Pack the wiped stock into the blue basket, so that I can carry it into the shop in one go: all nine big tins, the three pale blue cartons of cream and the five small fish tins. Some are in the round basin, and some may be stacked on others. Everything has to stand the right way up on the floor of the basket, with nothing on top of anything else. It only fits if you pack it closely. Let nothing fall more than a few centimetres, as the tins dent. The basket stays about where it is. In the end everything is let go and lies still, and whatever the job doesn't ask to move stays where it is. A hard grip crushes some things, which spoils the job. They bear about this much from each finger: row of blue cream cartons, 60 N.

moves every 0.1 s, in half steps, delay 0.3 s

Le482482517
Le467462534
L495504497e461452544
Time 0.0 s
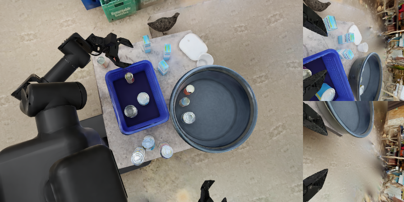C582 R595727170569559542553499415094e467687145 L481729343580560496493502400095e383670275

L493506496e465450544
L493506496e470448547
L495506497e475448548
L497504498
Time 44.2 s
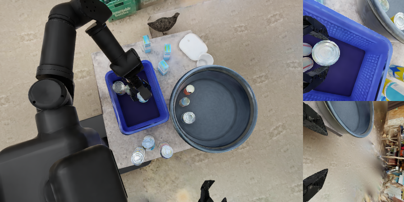C582 R595727170569559542553499415094e467687145 L490761292521594473423499437072e438631342

L509500534
L510500530501496498490
L507502523
L506502516
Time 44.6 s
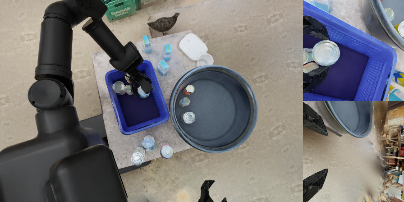C582 R595727170569559542553499415094e467687145 L492760300521594474424499435072e435629342

L505502515501496498490
L504502512
L502502508
L502504508
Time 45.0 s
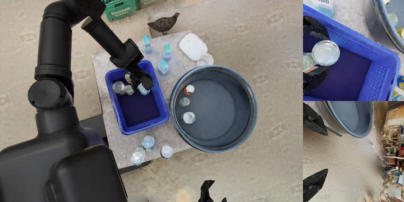C582 R595727170569559542553499415094e467687145 L493761303522594474425499433072e435629342

L501506506
L501506506
L503504499498500499515
L504502498498500499515
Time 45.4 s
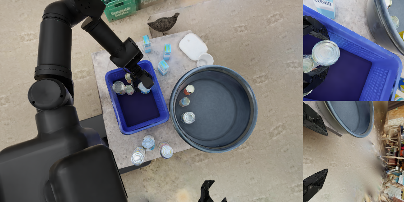C582 R595727170569559542553499415094e467687145 L493762305523594475426500432072e435629342

L501500498500500500513
L498500499499500502507
hold
hold
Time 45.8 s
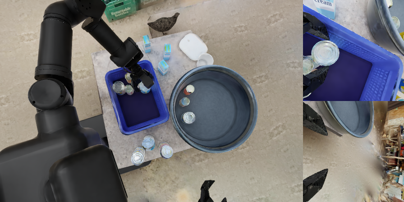C582 R595727170569559542553499415094e467687145 L493763306524594475426500432081e435630342

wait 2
L500490500
L500480500
L501460503
L502444504
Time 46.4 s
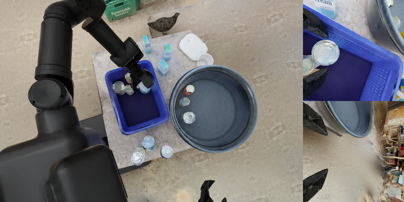C582 R595727170569559542553499415094e467687145 L493762306523594474426499432086e435629342

L525440490
L545444474503500499500
L557454463504502500509
L562462459504504500509
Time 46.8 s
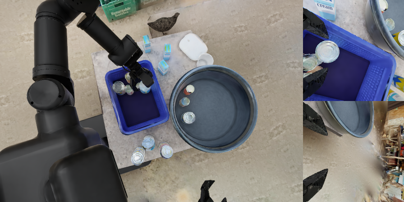C582 R595727170569559542553499415094e467687145 L493755305522594474427499432086e431626343

L561468460503504499508
L561472460503504499500
L559476459503504502500
L561476460
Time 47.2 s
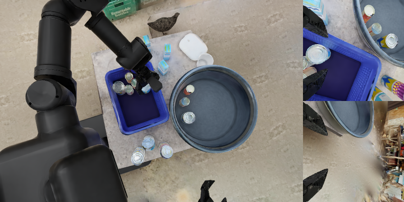C582 R595727170569559542553499415094e467687145 L503746298521595476426499432092e439625343

L564478462504502500500
L561482463504502500500
L563484460503504502500
L560486462
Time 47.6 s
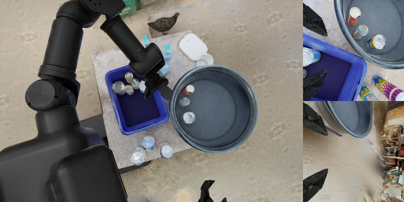C582 R595727170569559542553499415094e467687145 L513742291519595477425499434095e450625341

L562486461504502500500
L561490463504502500500
L563492460503504502500
L562494461
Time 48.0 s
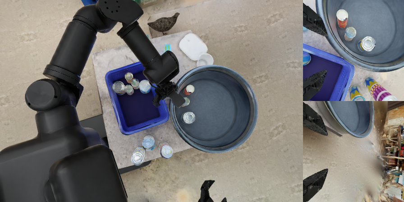C582 R595727170569559542553499415094e467687145 L526739281517596479424499435095e467625335

L562498459503502502500
L559502459505502503500
L557508458
L556514460503502502500
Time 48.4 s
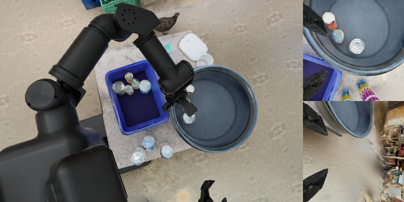C582 R595727170569559542553499415094e467687145 L538738273515597481423499436095e480626327

L552524462
L552530462503502502500
L529522480
L520528487503500502500
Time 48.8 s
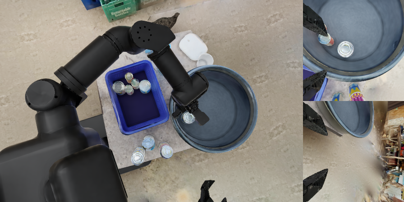C582 R595727170569559542553499415094e467687145 L550739264514598483422500437095e491628315

L518536490
L518538483
L509524494502502501500
L503522499
